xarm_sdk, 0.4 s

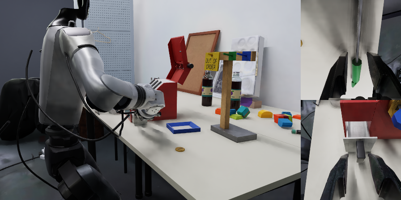R 222 -52 42, 13 86 -49, 99 -16 -2, 31. L 143 316 13, 1 21 -98, -99 14 2, 28. Camera -95 -803 259, 42 89 -19, 91 -42 -1
right.set_servo_cartesian([221.7, -51.7, 41.7, -177.2, -60.6, 78.4])
right.set_gripper_position(318)
left.set_servo_cartesian([142.8, 316.2, 12.6, 178.8, 12.0, -98.1])
left.set_gripper_position(289)

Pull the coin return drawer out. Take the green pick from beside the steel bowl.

right.set_servo_cartesian([223.3, -42.4, 36.1, -178.1, -60.3, 79.2])
right.set_gripper_position(309)
left.set_gripper_position(291)
